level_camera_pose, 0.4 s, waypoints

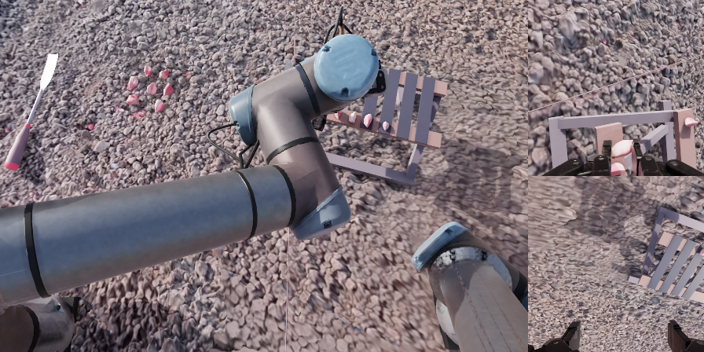R 523 346 332, -4 88 47, -100 -1 -5, 87. L 139 580 385, 12 89 43, 33 -45 83, 23. Camera 764, 1 94 34, 100 -1 0
R631586333496588547400499495087 L535645346512589543533455583023

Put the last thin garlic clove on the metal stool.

R631586333496588547400499495088 L537645345512589544535455582000
